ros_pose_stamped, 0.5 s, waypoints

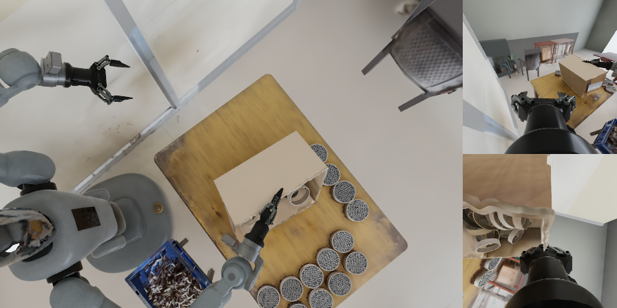R 732 -155 337, 78 61 -13, -8 30 95, 5. L 417 329 440, 78 -20 -59, -25 -97 0, 101. Camera 576 -119 1391, 5 13 -99, 93 -37 0
right_pose: {position: {x: 0.7318, y: -0.1551, z: 0.3374}, orientation: {x: 0.232, y: 0.714, z: 0.545, w: 0.373}}
right_gripper: {position: 0.0053}
left_pose: {position: {x: 0.4168, y: 0.3293, z: 0.4399}, orientation: {x: 0.885, y: -0.113, z: 0.447, w: 0.058}}
left_gripper: {position: 0.1010}

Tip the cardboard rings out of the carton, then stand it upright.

right_pose: {position: {x: 0.7311, y: -0.1540, z: 0.3450}, orientation: {x: 0.231, y: 0.708, z: 0.552, w: 0.374}}
right_gripper: {position: 0.0000}
